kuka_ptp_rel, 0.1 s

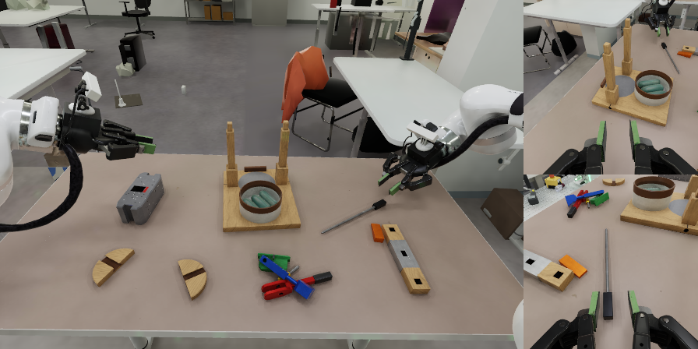R joints 113 -64 -110 -96 -4 94 -112, 533 -370 63, -41 78 -48, 88 47 2, 33. L joints -72 -63 70 -159 11 169 59, 472 239 220, 42 -80 -43, -89 -46 0, 31. Camera -78 -1 563, 79 -2 -61, -1 -100 3

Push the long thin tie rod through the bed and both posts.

R: PTP_REL {A1 -0.04, A2 0.05, A3 -0.10, A4 0.25, A5 -0.12, A6 -0.46, A7 -0.08}
R: GRIP(32.5)
L: GRIP(31.5)
